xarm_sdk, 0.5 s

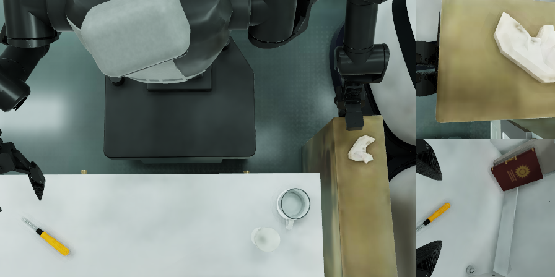R 373 -340 222, 77 22 -60, 27 -96 0, 92. L 88 554 -151, 27 20 -94, 2 -98 -20, 3. Camera 393 103 1426, -15 0 -99, 1 100 0
right.set_servo_cartesian([373.2, -340.4, 222.4, 180.0, -53.4, 15.7])
right.set_gripper_position(850)
left.set_servo_cartesian([88.4, 554.1, -150.8, -168.1, -15.5, -2.1])
left.set_gripper_position(30)

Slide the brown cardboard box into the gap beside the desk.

left.set_servo_cartesian([104.2, 562.0, -160.5, -167.6, -16.3, -2.2])
left.set_gripper_position(36)
